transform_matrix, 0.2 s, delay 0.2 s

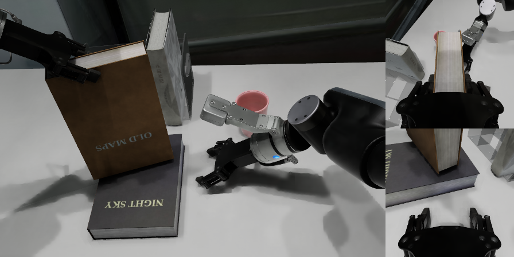R 503 -81 18, 16 78 -60, 98 -20 0, 67. L 488 73 291, 25 -69 -68, -94 -35 1, 42. Camera -12 -214 675, 67 19 -71, 12 -98 -15
right matrix: 0.123 0.980 0.159 0.503 0.588 -0.201 0.783 -0.081 0.799 -0.003 -0.601 0.018; gripper: 0.067
left matrix: 0.248 -0.936 0.248 0.488 -0.633 -0.351 -0.690 0.073 0.733 0.014 -0.680 0.291; gripper: 0.042

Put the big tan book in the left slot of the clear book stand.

right matrix: 0.123 0.980 0.159 0.503 0.588 -0.201 0.784 -0.081 0.800 -0.003 -0.600 0.018; gripper: 0.066
left matrix: 0.488 -0.687 0.538 0.498 -0.461 -0.727 -0.509 0.120 0.741 0.001 -0.672 0.297; gripper: 0.000
